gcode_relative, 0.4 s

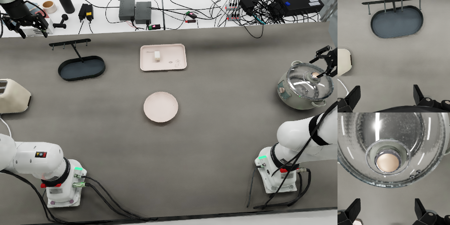R 397 -749 244, -2 49 -87, -100 -3 1, 89. L 506 556 440, -6 2 -100, 1 -100 -2, 88. Camera -202 19 1081, 44 -2 -90, -6 -100 -1

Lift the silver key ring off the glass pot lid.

T1 G91 G1 X-2.3 Y-3.2 Z-6.8 A-0.2 B0.2 C0.3 S88.8
